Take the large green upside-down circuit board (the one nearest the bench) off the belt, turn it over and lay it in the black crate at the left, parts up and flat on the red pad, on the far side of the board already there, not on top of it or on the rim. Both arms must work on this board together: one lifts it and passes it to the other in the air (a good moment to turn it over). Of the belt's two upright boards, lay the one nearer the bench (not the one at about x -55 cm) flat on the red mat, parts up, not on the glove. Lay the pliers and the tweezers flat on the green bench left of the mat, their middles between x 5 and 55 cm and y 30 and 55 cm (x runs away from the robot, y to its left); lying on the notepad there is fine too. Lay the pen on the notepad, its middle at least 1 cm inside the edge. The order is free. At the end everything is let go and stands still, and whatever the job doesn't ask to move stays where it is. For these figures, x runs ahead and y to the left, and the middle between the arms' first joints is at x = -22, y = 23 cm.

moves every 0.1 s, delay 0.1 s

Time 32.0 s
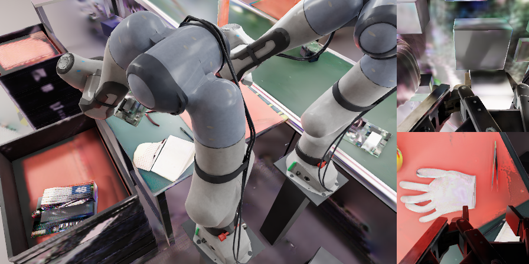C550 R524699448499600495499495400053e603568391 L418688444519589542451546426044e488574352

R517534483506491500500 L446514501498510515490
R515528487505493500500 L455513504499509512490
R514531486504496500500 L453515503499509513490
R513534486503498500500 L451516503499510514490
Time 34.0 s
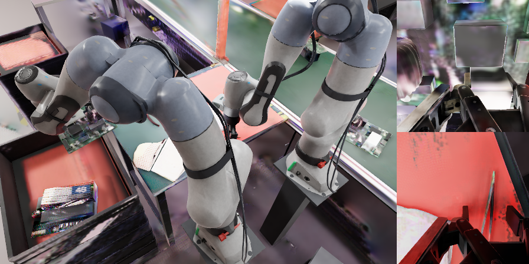C550 R533733437501600501510501401053e586572413 L361702429489595529420509441044e463591360

R497502499500504501500 L450529502500506507490
R497502499500503501500 L456528503500505506490
R498501499500503501500 L460528503501505506490
R498502499 L465526504501505505490
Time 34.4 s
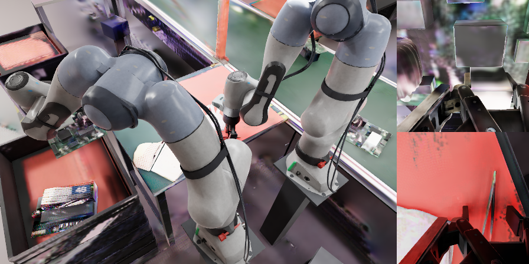C550 R533734437500600501509501400053e586573413 L350706427486595529418505443044e457597361

L468524504501505505490
L471522505501504505490
L475521505501504504490
L479520506501503504490
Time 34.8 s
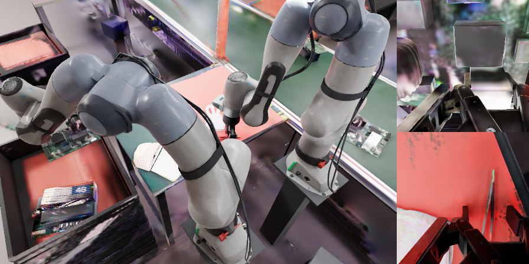C550 R533734437500600501507501400053e586573414 L343709425484594529417503444044e453601361

L482519506501503503490
L483519506501503503490
L484519505501504503490
L484519505500504503490
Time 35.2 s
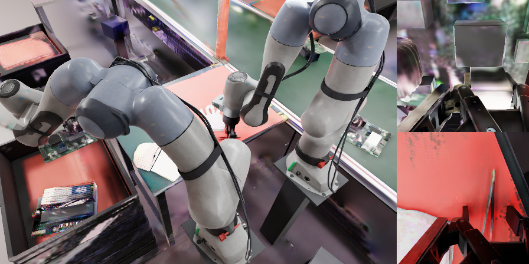C550 R532734437500600501507501400053e586573414 L340710425483594529417502445044e451604362

L486519505500503503490
L489518506501503502490
L492517506501503502490
L494516507501503501490
